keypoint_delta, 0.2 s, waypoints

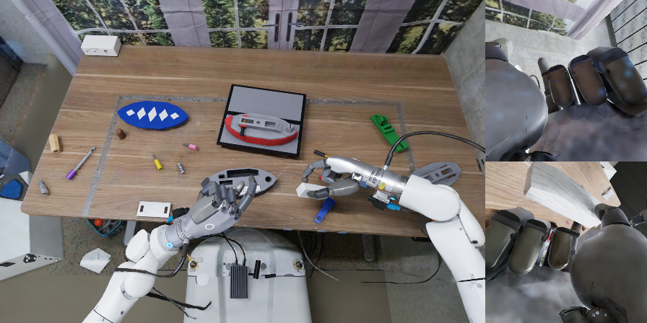R 158 696 247, -70 63 -34, 18 -30 -94, 21, tips -65 -148 226, -64 -180 226, -31 -144 132, -12 -150 120, 3 -158 114. L -7 631 242, 39 14 91, 45 -89 -6, 40, tips -70 140 223, -69 190 223, -29 146 128, -12 151 120, 5 160 111. Camera 855, -1 91 42, 100 2 0

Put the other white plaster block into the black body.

R446479540502470441501479483i500500500 L493523503531474476516470505i500501500
